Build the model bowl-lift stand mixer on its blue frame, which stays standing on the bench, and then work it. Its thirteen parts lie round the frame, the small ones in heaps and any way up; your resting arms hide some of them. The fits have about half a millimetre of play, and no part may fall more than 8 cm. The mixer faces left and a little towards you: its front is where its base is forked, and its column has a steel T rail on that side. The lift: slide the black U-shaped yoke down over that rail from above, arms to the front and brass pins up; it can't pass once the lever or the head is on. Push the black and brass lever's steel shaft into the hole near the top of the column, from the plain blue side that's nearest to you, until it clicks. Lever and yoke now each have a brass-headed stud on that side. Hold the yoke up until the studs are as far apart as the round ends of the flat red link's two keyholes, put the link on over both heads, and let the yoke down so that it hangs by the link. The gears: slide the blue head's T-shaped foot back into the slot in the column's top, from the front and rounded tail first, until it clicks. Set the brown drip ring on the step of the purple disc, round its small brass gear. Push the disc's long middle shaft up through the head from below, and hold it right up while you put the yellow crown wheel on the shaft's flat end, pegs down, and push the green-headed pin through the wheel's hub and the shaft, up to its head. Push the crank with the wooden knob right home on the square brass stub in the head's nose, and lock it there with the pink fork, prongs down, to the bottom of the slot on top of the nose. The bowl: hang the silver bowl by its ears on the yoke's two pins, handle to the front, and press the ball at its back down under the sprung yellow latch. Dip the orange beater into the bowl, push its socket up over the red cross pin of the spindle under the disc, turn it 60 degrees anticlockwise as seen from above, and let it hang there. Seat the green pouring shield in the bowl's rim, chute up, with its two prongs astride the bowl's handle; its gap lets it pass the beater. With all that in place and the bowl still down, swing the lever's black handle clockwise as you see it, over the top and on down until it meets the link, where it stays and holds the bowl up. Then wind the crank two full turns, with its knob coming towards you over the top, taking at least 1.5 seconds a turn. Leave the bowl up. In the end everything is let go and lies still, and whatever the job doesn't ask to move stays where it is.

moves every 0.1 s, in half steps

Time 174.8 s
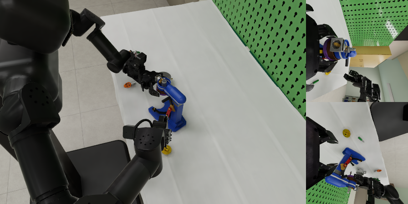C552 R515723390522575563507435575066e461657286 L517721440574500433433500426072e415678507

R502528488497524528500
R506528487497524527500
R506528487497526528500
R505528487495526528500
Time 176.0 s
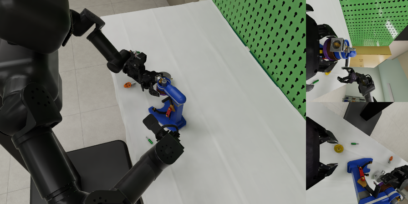C552 R518740382501587549577468555066e463665293 L517721440574500433433500426072e415678507

R508524490495526526500e500524519
R505526491499526527500
R503516492499514516500
R504512493497512514500
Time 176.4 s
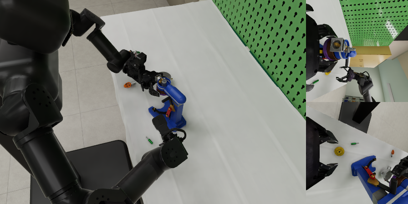C552 R518744380494588548588482544066e463669296 L517721440574500433433500426072e415678507

R504514493498516518500
R508512494499516516500
R508504496499508508500
R506504496499508508500
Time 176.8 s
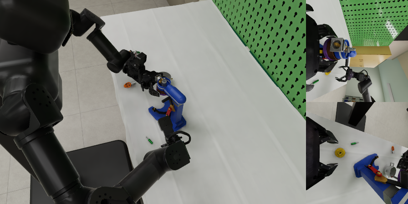C552 R519747379489587548593492536066e464670298 L517721440574500433433500426072e415678507

R506506496498512512500
R506510496497514514500
R508508496498512512500
R506504496500508506500
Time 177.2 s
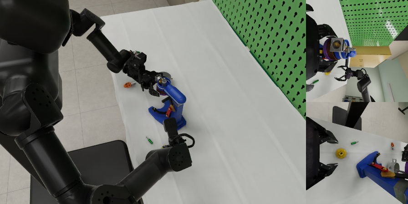C552 R519749378485587547596501529066e465671300 L517721440574500433433500426072e415678507

R504498499
R503498499
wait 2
R499522510500498500500
R494548523501496498500
